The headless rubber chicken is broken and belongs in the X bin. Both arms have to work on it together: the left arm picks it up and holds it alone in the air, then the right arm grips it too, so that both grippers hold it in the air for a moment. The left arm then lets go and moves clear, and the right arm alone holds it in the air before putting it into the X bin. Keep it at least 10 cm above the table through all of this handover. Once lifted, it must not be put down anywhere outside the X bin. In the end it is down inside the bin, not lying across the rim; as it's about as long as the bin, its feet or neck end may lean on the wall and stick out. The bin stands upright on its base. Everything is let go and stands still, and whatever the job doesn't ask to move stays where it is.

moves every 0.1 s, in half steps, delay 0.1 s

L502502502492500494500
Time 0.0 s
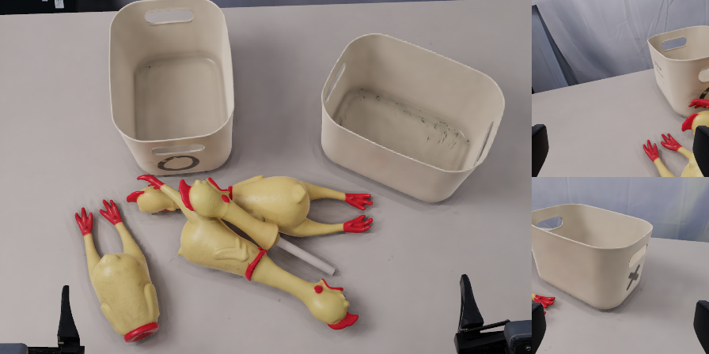C566 R575699307492522597599492510100 L427695301494514599597524503100

L504502504483500487500
L508504508473500479500
L511500511467498472500
L515502513461498470500
L517502513459496470500
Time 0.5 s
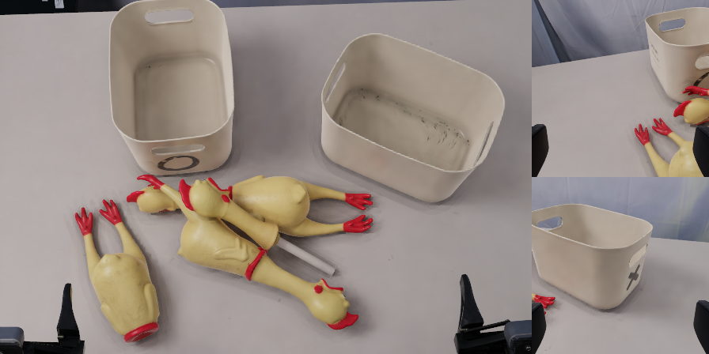C566 R575699307492522597599492510100 L427697302495532594599514501100

L519506513459494470500
L521506513459492470500
L523508515457490472500
L525508515457490474500
L525510515457488478500
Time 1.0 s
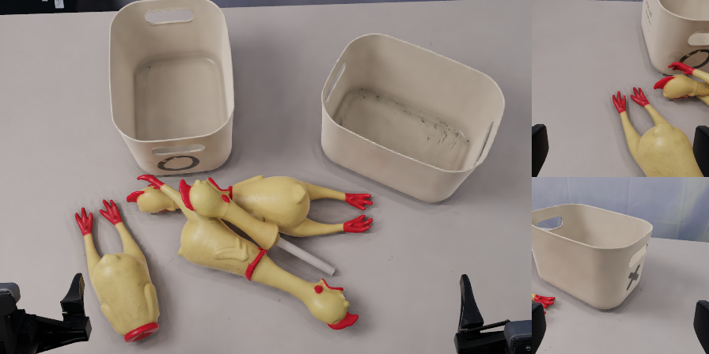C566 R575699307492522597599492510100 L431699305500560580600494504100

L523512515457486482500
L525514515457484484500
L527516515457484486500
L529516515457484488500
L531518516456484490500
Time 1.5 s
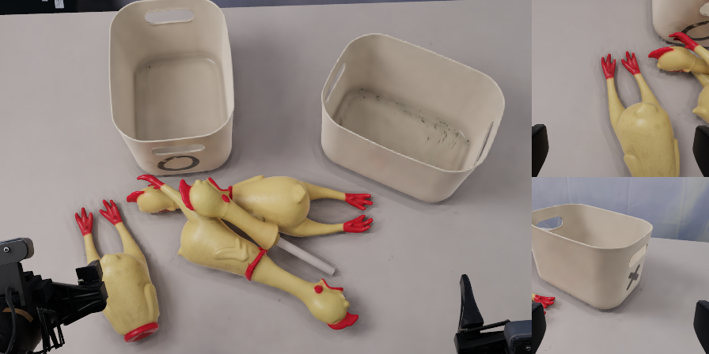C566 R575699307492522597599492510100 L435702307500579561598488516100

L533520514454482492500
L538524510454480492500
L538524508456480496500
L536522506462482496500
L530518504468484498500
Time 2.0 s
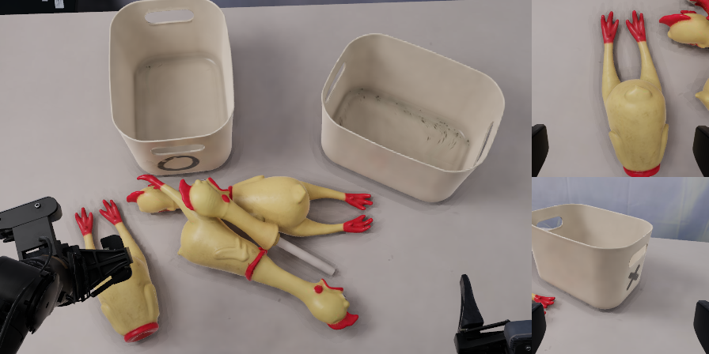C566 R575699307492522597599492510100 L441707310497594533595492531100

L526514503476486499500
L522512501480490501500
L520510501482490501500
L520510501482492501500
L520510501482492501500
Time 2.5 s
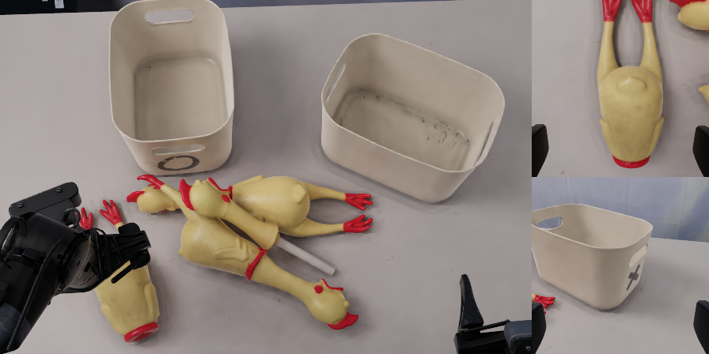C566 R575699307492522597599492510100 L445710311494598518592499540100

L518510499484492501500
L514506499490494499500
L510502499494496498500
L508500498
L506500498
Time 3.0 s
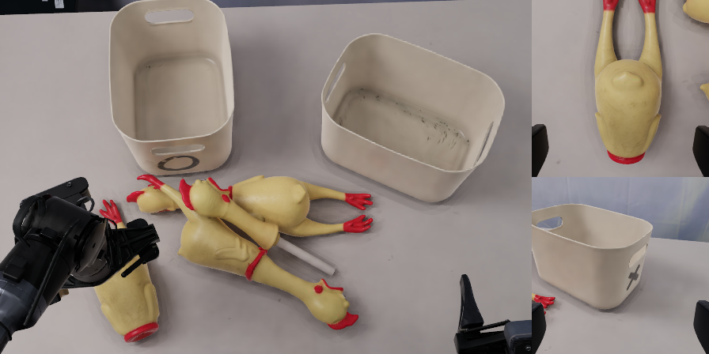C566 R575699307492522597599492510100 L447711311493599512591502542100

L504500498
L504498500
L504498500
L504498500
L504500500
L506500498
L504500498
hold
L506530500
L510560503
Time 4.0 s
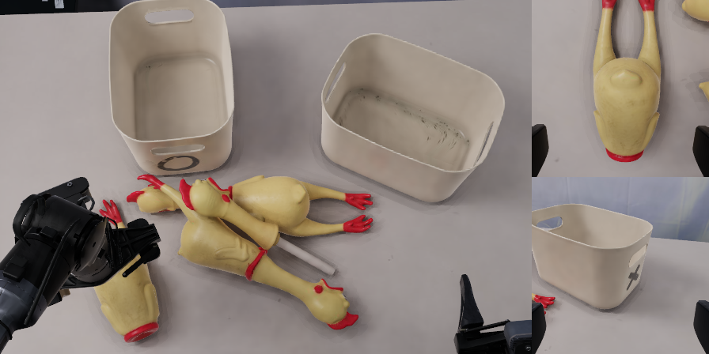C566 R575699307492522597599492510100 L447712311493599511590502543100

L510562501
L510570504
L506570506
L506570506
L506562506502502500500
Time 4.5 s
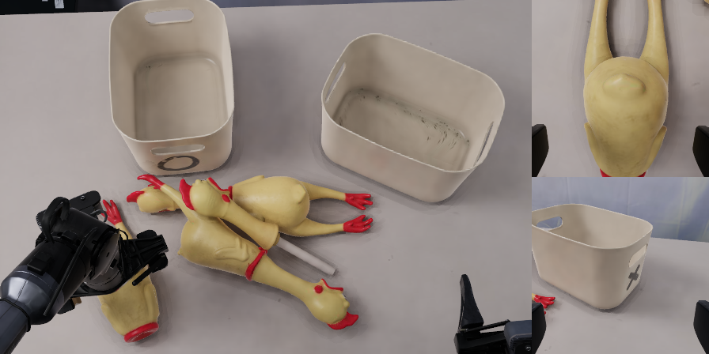C566 R575699307492522597599492510100 L448725311493599509590502543100

L504550506
L502542504
L500534504
L500528502
L498526502
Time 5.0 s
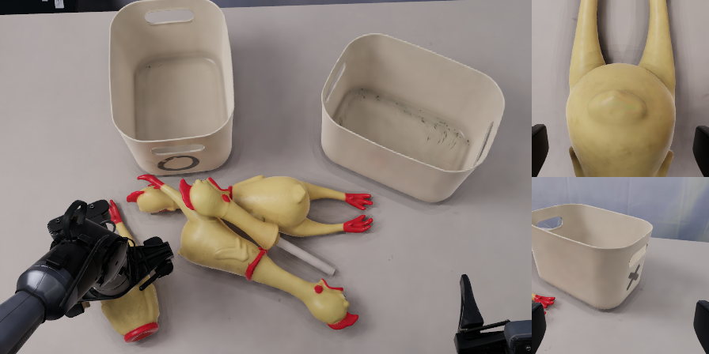C566 R575699307492522597599492510100 L449733312494599510590502543100

L498524500
L498524500
L498524500
L498518500
L498512500
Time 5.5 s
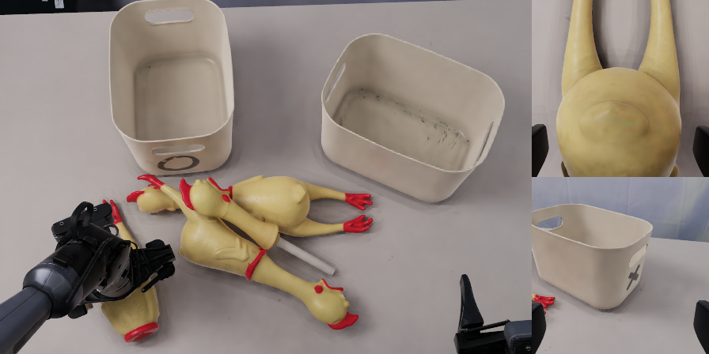C566 R575699307492522597599492510100 L449736312494599510591502542100

L498508500
L498508498
L498506498
L498506498
L498506498
L498506498
L496506498
L498506498
L498504498
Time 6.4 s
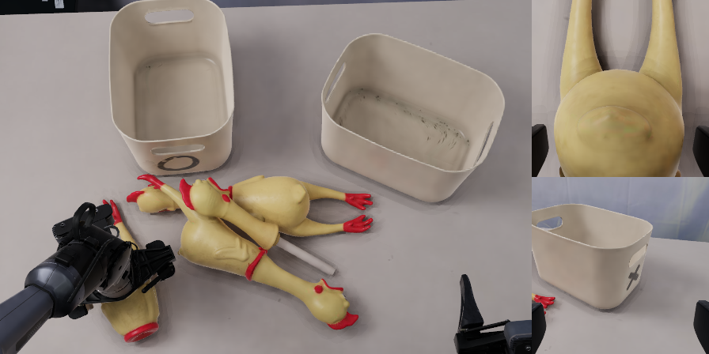C566 R575699307492522597599492510100 L448737313493599510591502542100

hold
hold
L500502500500500500460
L500502500500500500460
L500502500500500500460
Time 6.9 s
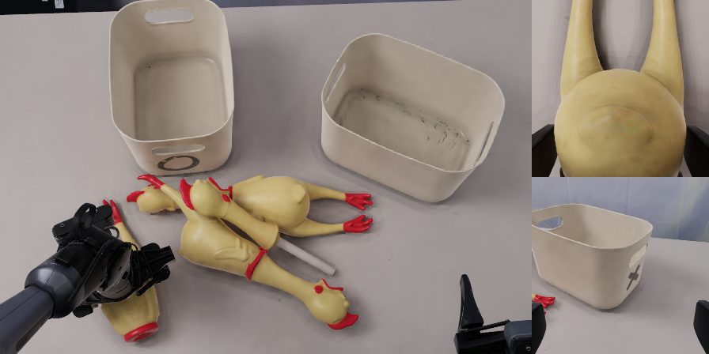C566 R575699307492522597599492510100 L448737312493599510591502542071

L500500500500500500460
L500500500500500500460
L500500500500500500460
L500476500504500498490
L500452500506500498490
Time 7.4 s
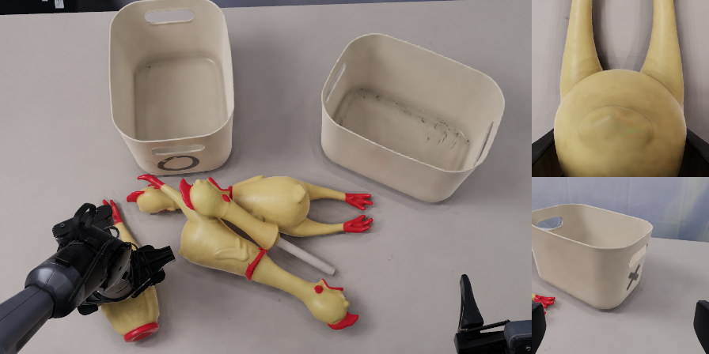C566 R575699307492522597599492510100 L448737313493599510591502542071

L500412500512500497490
L500382500514500495490
L502362504518500493490
L502356504518502493490
L502356500518502493490
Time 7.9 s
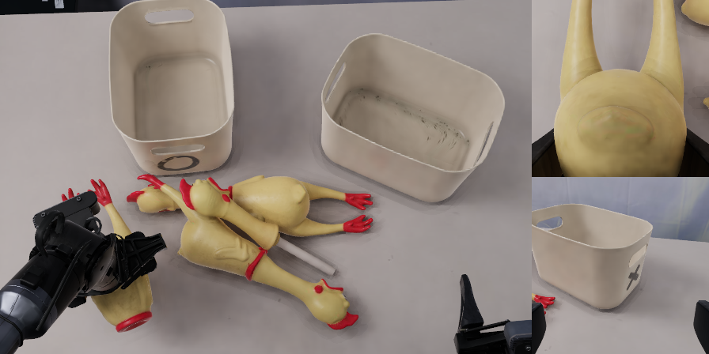C566 R575699307492522597599492510100 L448716314496598521590494542071

L504356498518502493490
L502400496512500495490
L502446496506500496490
L502478498
L504484498
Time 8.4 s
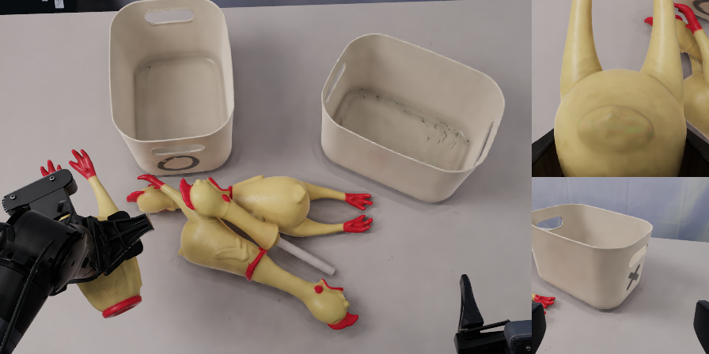C566 R575699307492522597599492510100 L448701313498596527590490542071

L504484500
L504484500
L504484500
L504484500
L504484500
L504484500
L504488500
L502492500
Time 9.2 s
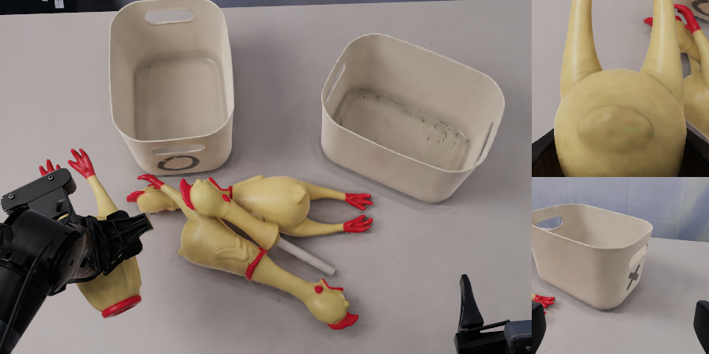C566 R575699307492522597599492510100 L448699313498596528590489543071

L502496500
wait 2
R496484502496500508500 L507486516510508501490
R490468503491500516500 L514474533518514503490
R484444507485500525500 L523460551526524509490
R479432511480500533500 L531452566533532512490
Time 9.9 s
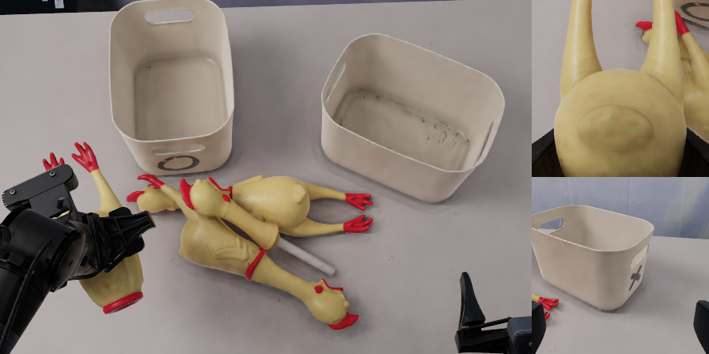C566 R573695307491525596599499510100 L450696316499594533592488537071

R475428517476500537500 L535454570533536518490
R473430521474500537500 L537462568531538522490
R471432527472502537500 L537468562529538523490
R467434528472502537500 L539472558527538525490
R464438534472504537500 L539478554525540527490
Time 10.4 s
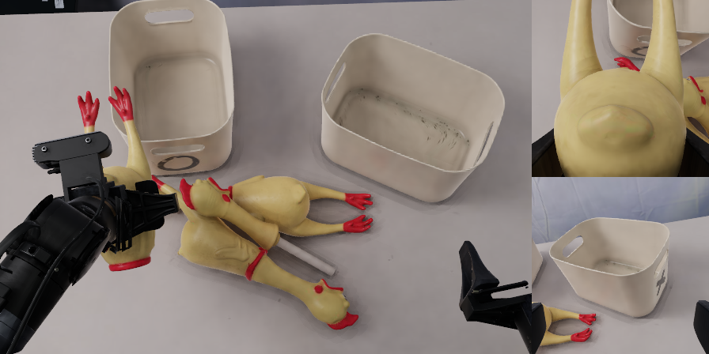C566 R568680312484538591597525506100 L457688327498586551599495511071

R460440538472506535500 L541482552523540527490
R458446542470508533500 L544486548521540529490
R460448546470512531500 L546488546519540529490
R457454550471512527500 L548490542518540531490
R453458554471512527500 L550492541518540531490
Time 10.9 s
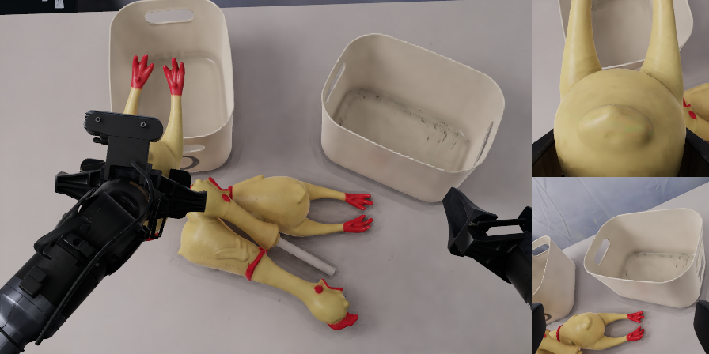C566 R559668320477550583587549494100 L464686335497579561598515485071

R447464555469512526500 L552496537516540531490
R445468555469514526500 L554498535516540531490
R462480536477510517500 L539498526513528521490
R456486536477510517500 L541498524513528521490
R448492543475512517500 L547498524515532523490
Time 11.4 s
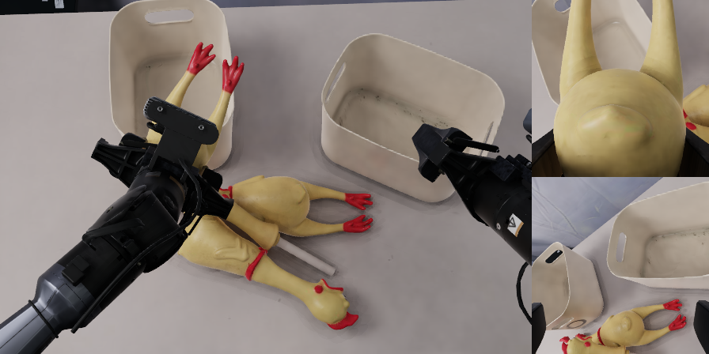C566 R550662330475561575578559478100 L472686340498575567589532467071

R458490534481510515500 L541498520511526519490
R454494536479512515500 L545498518513528521490
R446498541475514513500 L551498519513530523490
R452498534479510511500 L545498518513526519490
R450506534479512511500 L549498517513528519490
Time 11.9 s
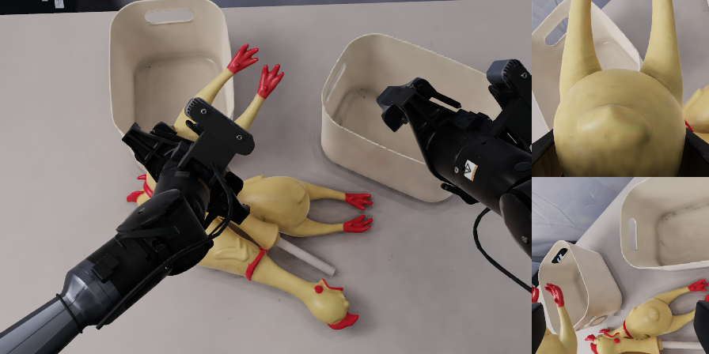C566 R538661339473570566567563461100 L480686343500570572574548453071

R452508534480512509500 L549498515513528517490
R448508533479514511500 L549500515513528517490
R467508520486510505500 L537498512509520512490
R473508515488508503500 L534498510507518510490
R475508513490506503500 L532498508508516508490
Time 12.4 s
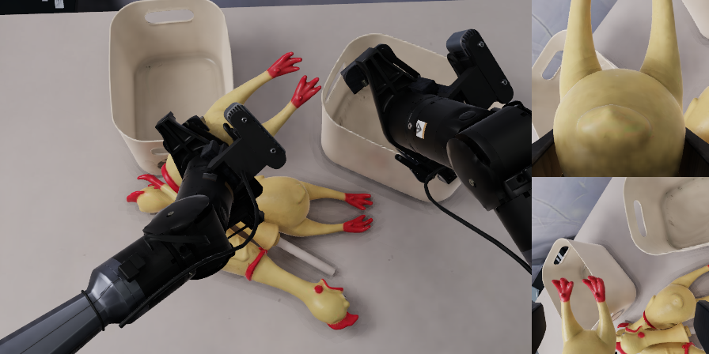C566 R530662345473575560559562449100 L486686345503566575562557447071

R475508515490508503500 L532498506508516508490
R477510513492506502500 L532498506508514506490
R482508509492506502500 L528498505508512506490
R484506509494504500500 L526498505506512504490
R486506509494504500500 L526498505506512504490
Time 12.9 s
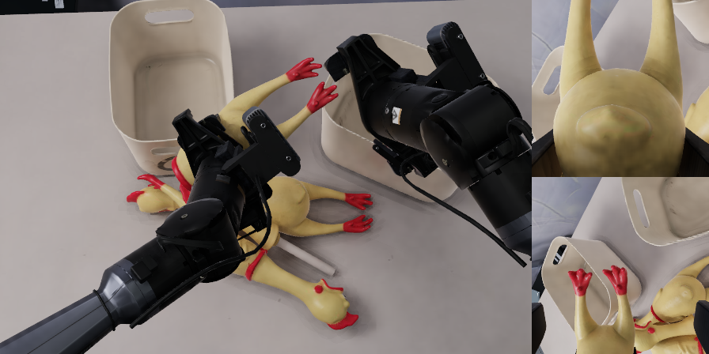C566 R525664347474578557555561443100 L490686345505564576556562444071

R486506507494504500500 L526498505506512504490
R488506507494504500500 L526498505506512504490
R492504506 L520498505506510502490
R496502502 L516498505504506502490
L514498505504504500490
